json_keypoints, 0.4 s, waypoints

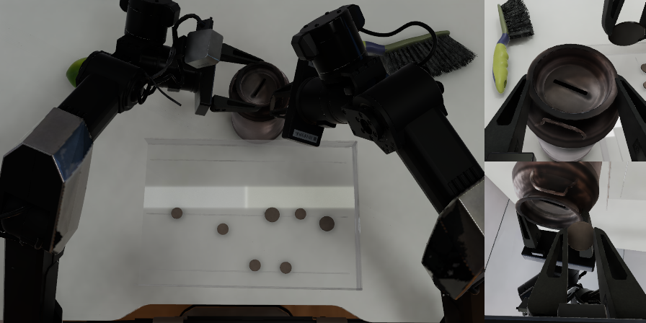R 362 -40 188, 27 49 -83, -96 22 -18, 23. L 406 -7 152, -10 -96 -26, -99 10 0, 67. Camera 103 1 876, 25 1 -97, 0 -100 -1
{"right": {"points": [330.1, -98.4, 287.3, 383.0, -44.3, 191.6, 341.3, -34.9, 183.8]}, "left": {"points": [418.1, 108.6, 182.8, 362.7, -2.1, 151.5, 449.6, -11.1, 151.5]}}

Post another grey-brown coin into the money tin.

{"right": {"points": [349.6, -102.1, 283.2, 402.6, -45.1, 190.4, 373.7, -29.9, 189.0]}, "left": {"points": [418.9, 108.4, 183.1, 366.7, -2.5, 151.9, 446.5, -10.9, 151.1]}}
